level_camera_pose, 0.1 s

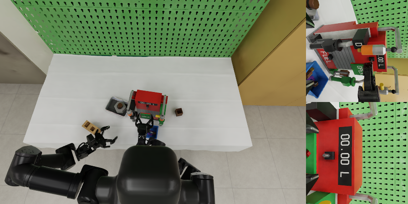R -32 966 350, 11 17 98, 99 1 -11, 64. L -244 1019 248, 73 26 63, 65 0 -76, 82. Camera 1249, 2 91 42, 100 -2 0
R492742337511517598599501489064 L439755312573526563565500424082

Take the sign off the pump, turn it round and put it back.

R493741340512517598599500488023 L439755312573526563565500424083
